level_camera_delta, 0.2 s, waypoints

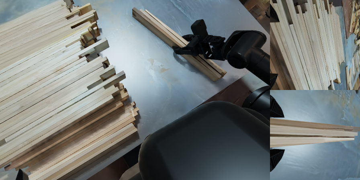R 222 757 420, -51 71 48, 68 -1 74, 64. L -376 516 -118, -11 57 81, 99 -2 14, 94. Camera 787, 0 97 22, 100 0 0

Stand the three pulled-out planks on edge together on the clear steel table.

R503483495499499501516
